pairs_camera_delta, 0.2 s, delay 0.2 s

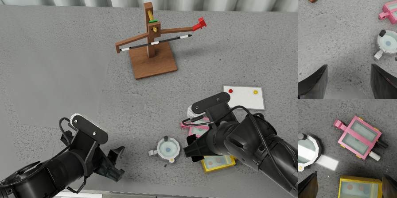R 140 95 640, -8 17 98, 94 -31 13, 74. L -90 106 629, 43 -15 89, 82 48 -31, 49. Camera 715, -4 -47 -88

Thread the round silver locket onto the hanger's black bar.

R: position x=-71 y=+11 z=+34 rotation rx=-7.5 ry=-3.5 rz=-17.0 | L: position x=+0 y=+1 z=+9 rotation rx=+0.2 ry=-2.0 rz=+0.8 grip=-1
